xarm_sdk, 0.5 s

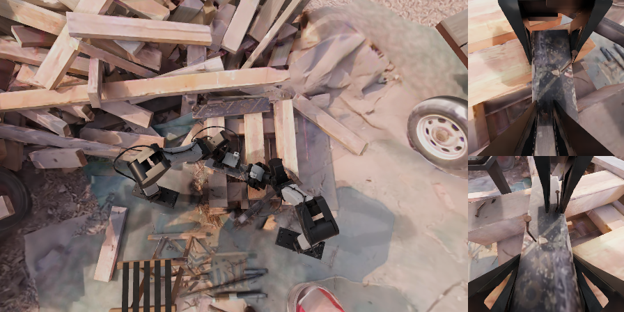R 223 -40 13, 1 77 -64, 100 -1 0, 75. L 242 49 32, -4 -63 -78, -100 4 2, 23. Camera 50 -18 1168, 20 6 -98, 31 -95 0
right.set_servo_cartesian([223.3, -39.8, 13.4, -179.7, -50.2, 89.0])
right.set_gripper_position(647)
left.set_servo_cartesian([242.0, 49.0, 32.3, 178.5, -39.0, -91.5])
left.set_gripper_position(200)

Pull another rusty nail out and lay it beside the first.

right.set_servo_cartesian([217.6, -56.7, -10.5, -176.4, -44.6, 83.9])
right.set_gripper_position(297)
left.set_servo_cartesian([241.4, 49.3, 37.3, 179.3, -39.2, -90.6])
left.set_gripper_position(0)
